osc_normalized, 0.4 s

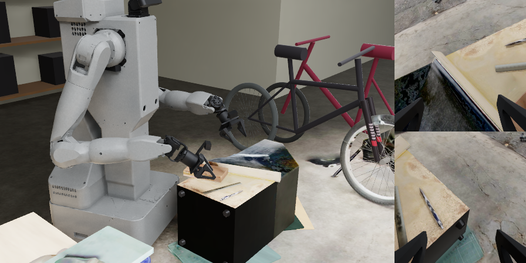R 489 -163 157, 72 36 -60, 45 -89 0, 72. L 500 209 182, 69 -39 -61, -63 -74 -24, 77. Camera 984 -1645 908, -33 88 -34, 94 35 0

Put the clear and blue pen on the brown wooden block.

[0.097, 0.224, -0.170, -0.064, 0.179, 0.279, -0.35, 0.132, -0.081, -0.104, 0.242, 0.128, -0.369, -0.51]
